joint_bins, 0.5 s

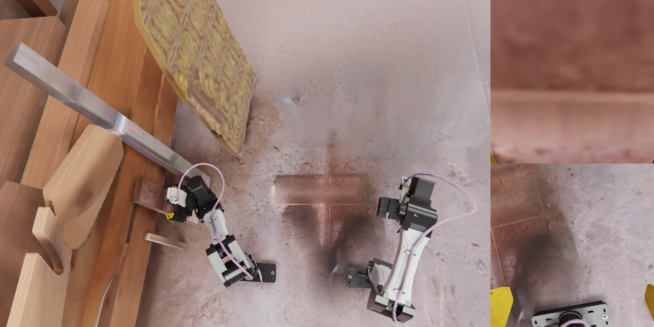R joints -18 64 80 -87 -3 -7, 190 -282 263, 32 -5 -95, -17 -99 -1, 94. L joints 32 78 39 8 -55 -26, 217 523 189, -1 95 -30, 100 1 0, 82. Camera -120 0 1420, 37 18 -91, 7 -98 -17

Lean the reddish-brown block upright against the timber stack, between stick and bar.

128 128 128 128 128 128 255 128 128 128 129 128 128 110
